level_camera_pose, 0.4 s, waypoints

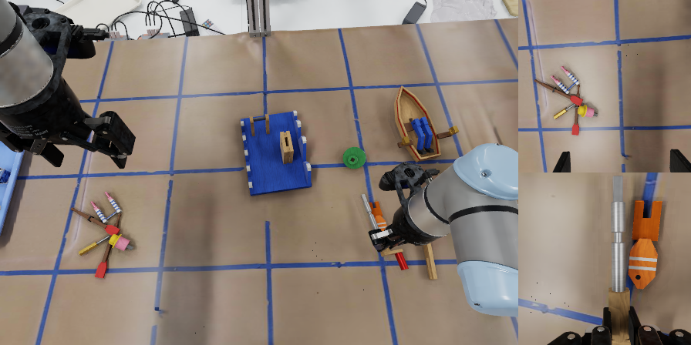R 229 655 124, -14 98 -10, 97 16 19, 18. L -261 382 195, -8 100 -5, 100 8 -2, 88. Camera 698, -5 91 41, 100 5 0
R557664281486598490597516519018 L435596299492600495600508498088

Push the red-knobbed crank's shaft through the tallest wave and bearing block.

R557655311492596472569525568000 L467616302477593527597524502028
